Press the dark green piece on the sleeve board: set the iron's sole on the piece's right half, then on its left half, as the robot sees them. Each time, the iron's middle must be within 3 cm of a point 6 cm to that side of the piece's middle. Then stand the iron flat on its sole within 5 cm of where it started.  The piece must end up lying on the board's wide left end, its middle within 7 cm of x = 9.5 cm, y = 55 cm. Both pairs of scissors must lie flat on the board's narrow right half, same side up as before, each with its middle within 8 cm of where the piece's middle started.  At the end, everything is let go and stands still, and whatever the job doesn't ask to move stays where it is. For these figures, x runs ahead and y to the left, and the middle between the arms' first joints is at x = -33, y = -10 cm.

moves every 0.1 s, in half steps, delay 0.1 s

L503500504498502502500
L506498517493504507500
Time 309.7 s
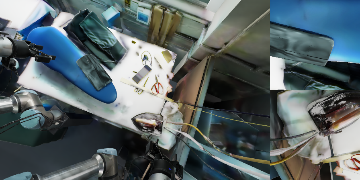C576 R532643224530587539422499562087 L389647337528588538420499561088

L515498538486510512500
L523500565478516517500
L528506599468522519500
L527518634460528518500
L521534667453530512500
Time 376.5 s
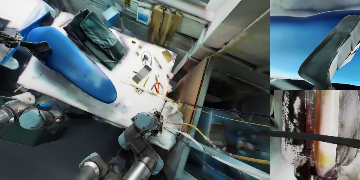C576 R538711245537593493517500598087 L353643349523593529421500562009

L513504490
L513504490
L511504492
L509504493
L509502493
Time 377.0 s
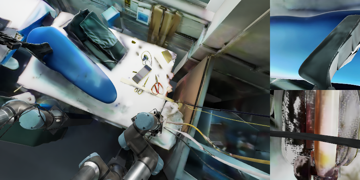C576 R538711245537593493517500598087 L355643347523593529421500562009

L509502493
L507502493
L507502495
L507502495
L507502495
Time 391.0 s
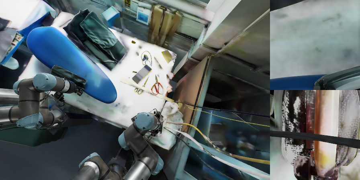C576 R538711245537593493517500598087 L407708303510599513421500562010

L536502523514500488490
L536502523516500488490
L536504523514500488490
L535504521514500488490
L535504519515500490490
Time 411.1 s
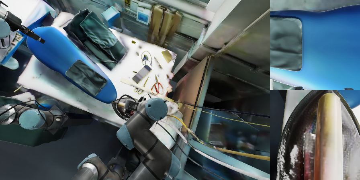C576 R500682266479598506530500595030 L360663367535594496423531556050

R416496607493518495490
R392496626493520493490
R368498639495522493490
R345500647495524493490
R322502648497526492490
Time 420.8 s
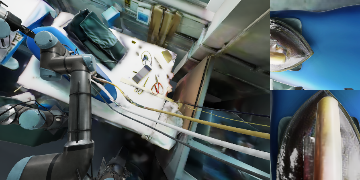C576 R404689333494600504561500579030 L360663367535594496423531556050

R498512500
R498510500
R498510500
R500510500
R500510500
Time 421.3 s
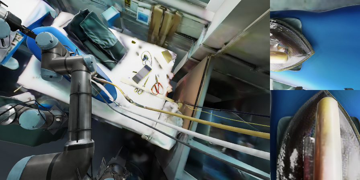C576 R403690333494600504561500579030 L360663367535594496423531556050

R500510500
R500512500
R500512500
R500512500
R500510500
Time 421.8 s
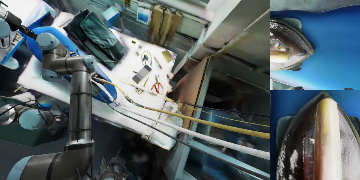C576 R403691333494600505561500579030 L360663367535594496423531556050

R500508500
R500508500
R500508498
R500506498
R500506498
R500506498
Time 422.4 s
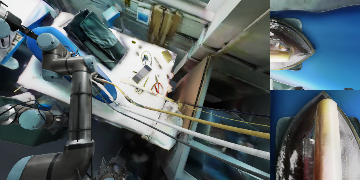C576 R403692333494600505561500579030 L360663367535594496423531556050

R500504498
R500504498
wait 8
R500492498503500506490
R500482498508500511490
R500470500512500516490
R498458500515500522490
R498450502517500524490
R499446504519500522490
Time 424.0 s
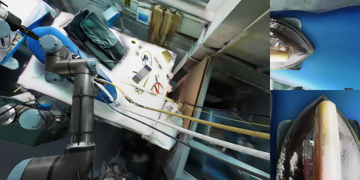C576 R403691333488599508561501579030 L360663367535594496423531556050

R499446504519498522490
R498458502514498514490
R498468502510498511490
R500476502507498505490
R500482502
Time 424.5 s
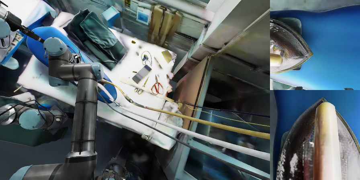C576 R403686333479597515561501579030 L360663367535594496423531556050

R500484502
R500484502
R500486502
R500490502
R500492502
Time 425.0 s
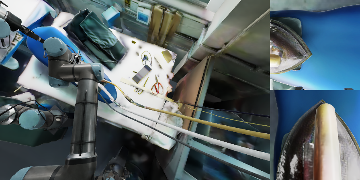C576 R403684333478596516561500579030 L360663367535594496423531556050

R500496502
hold
hold
hold
hold
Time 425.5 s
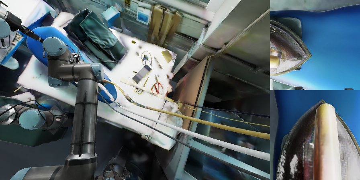C576 R403683334478596517560500580030 L360663367535594496423531556050

R500504500
R500504498
R500504498
R500504498
hold
R510502499
R537500493500498500490
R583496485500494498490
R635488469499490496490
R683482453499486494490
R724480429497482494490
R755480404497478494490
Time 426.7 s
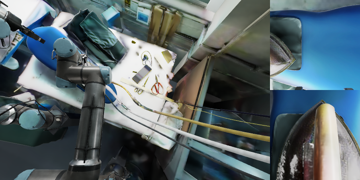C576 R417683331479597515558500582030 L360663367535594496423531556050

R703484418497482496490
R712484398498480498490
R713486376498478498490
R727490348498476500490
R678492372500480500490
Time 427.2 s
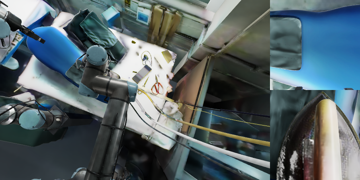C576 R451681317480597511549500587030 L360663367535594496423531556050

R674496357500480502490
R661498347501478504490
R658502331501478504490
R645506323503478506490
R624508328503478506490
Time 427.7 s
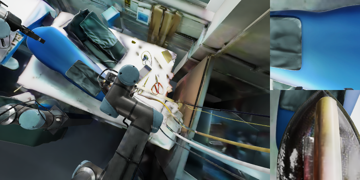C576 R479681294478597508539501592030 L360663367535594496423531556050

R600510345505480505490
R573510371505484505490
R549508404505488505490
R530504439503492504490
R515502466
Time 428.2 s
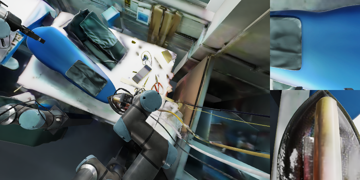C576 R493682273474596508531501595030 L360663367535594496423531556050

R508500483
R503498492
R501498496
hold
hold
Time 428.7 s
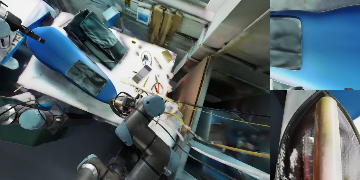C576 R495682269473596508529500596030 L360663367535594496423531556050

hold
hold
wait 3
R518518496500498498490
R560562478501496492490
R614620450500490486490
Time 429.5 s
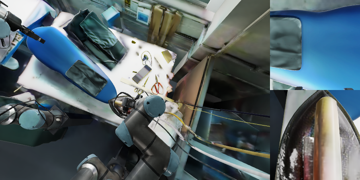C576 R495683269474596508529500596030 L360663367535594496423531556050

R660676415497484480490
R637652423498486482490
R644668399496484482490
R628662389494484483490
R607640396494486487490
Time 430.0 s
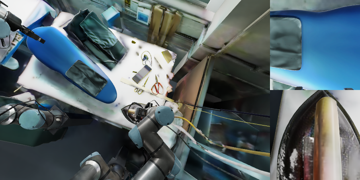C576 R515704259481598506523498597030 L360663367535594496423531556050

R574602421495490491490
R543564448495494495490
R522534471
R512518486
R505510493
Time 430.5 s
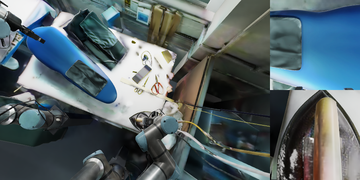C576 R525718248486599503518500598030 L360663367535594496423531556050

R504506497
R502504498
hold
hold
hold
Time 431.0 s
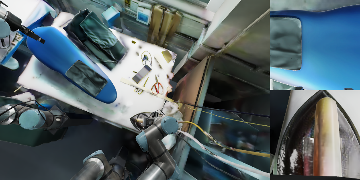C576 R526719248486599502517500598030 L360663367535594496423531556050

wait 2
R500504502500500498490
R500508500499500496490
R500512500
R500516500499500494490
R500516500499502494490
R500516500499502494490
R500516500
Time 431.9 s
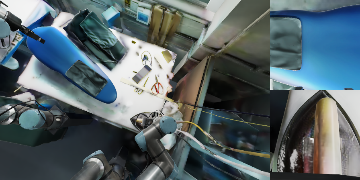C576 R526721248488599502517500599030 L360663367535594496423531556050

R498512502
R498512502499500496490
R498510502
R500510500
R500510500499500496490
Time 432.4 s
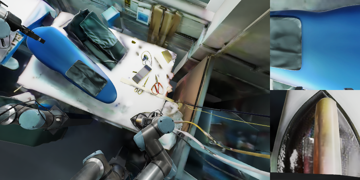C576 R526723248490600502517500599030 L360663367535594496423531556050

R500510500
R500510500
R500508500499502496490
R500508500
R500508500
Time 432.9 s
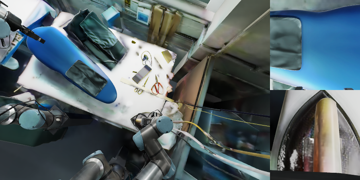C576 R526724248492600501517500599030 L360663367535594496423531556050

R500510500499502496490
R500510500
R498510500
R498506500
R498504500
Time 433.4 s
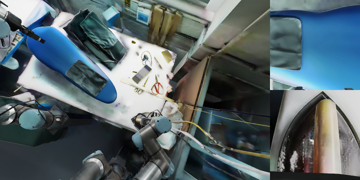C576 R526725248494600501517500598030 L360663367535594496423531556050

hold
hold
hold
R500502500500500498514
R500500500500500500513
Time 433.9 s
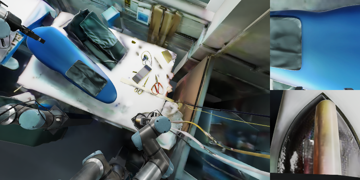C576 R526725248494600501518500598030 L360663367535594496423531556050

R500500500500500500513
R500500500500500500513
R500488500500500500511
R500476500
R500468500
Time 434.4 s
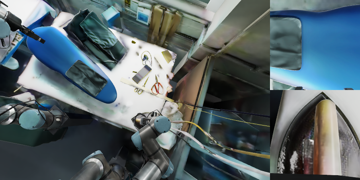C576 R526725248494600501518500598043 L360663367535594496423531556050

R500460500
R500456500
R500452500
R500450500
R500456500
